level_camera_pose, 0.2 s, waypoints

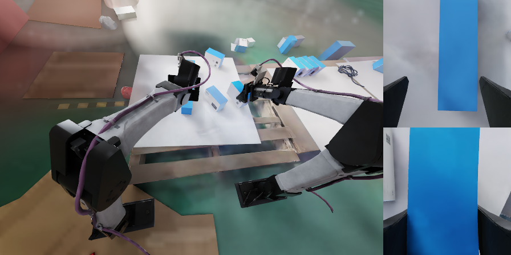R 330 473 429, -42 60 69, 87 3 50, 62. L -8 433 382, 2 61 79, 100 2 -4, 87. Camera 557, 7 91 41, 100 -7 0
R583618357458560569587503550062 L498608346502561579600502496087

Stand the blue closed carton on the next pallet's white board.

R600614349468557575592501539021 L484602336504560580600501495087
